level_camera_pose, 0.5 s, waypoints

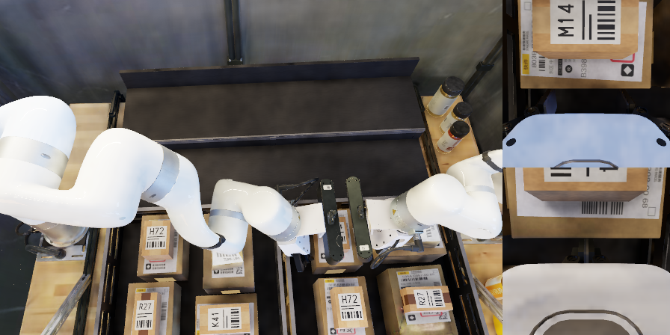R 258 907 245, -25 97 -1, -4 0 100, 0. L 119 920 239, 38 93 2, 4 0 -100, 78. Camera 988, -1 90 43, 100 2 0
R565727311475597499496500600000 L530730310538593502504500400078

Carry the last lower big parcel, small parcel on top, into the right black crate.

R566726311475597499495500600000 L529728309539592502504500400078
